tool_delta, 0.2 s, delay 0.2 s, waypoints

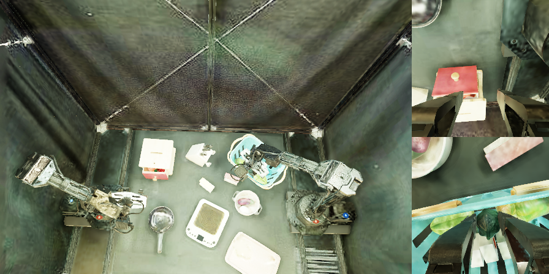R 218 1171 381, -8 99 -10, -62 4 79, 28. L -305 1094 264, -2 86 50, -99 -7 8, 46. Camera 1259, 0 90 43, 100 0 0

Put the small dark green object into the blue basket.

R494491526504500503472 L500500500500501499499
